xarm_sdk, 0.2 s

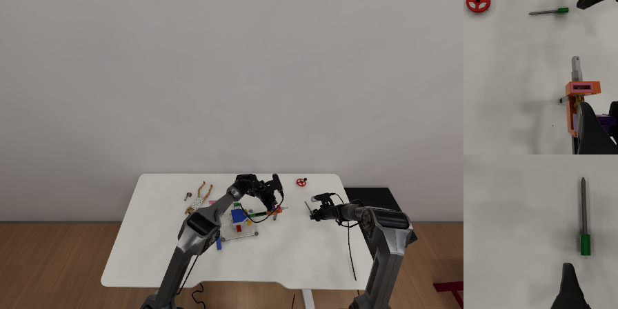R 418 -324 60, 40 13 -91, 28 -96 -2, 40. L 416 -95 190, 8 -57 -82, -98 -17 3, 17. Camera -49 76 1019, 67 2 -75, 1 -100 -2
right.set_servo_cartesian([418.0, -324.1, 59.9, -179.0, -24.9, 16.1])
right.set_gripper_position(338)
left.set_servo_cartesian([415.7, -94.9, 189.8, 178.2, -35.3, -78.9])
left.set_gripper_position(147)

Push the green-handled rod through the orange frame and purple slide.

right.set_servo_cartesian([418.1, -329.0, 58.7, -179.9, -24.8, 16.0])
right.set_gripper_position(346)
left.set_servo_cartesian([420.1, -97.5, 187.7, 179.2, -36.0, -78.6])
left.set_gripper_position(0)
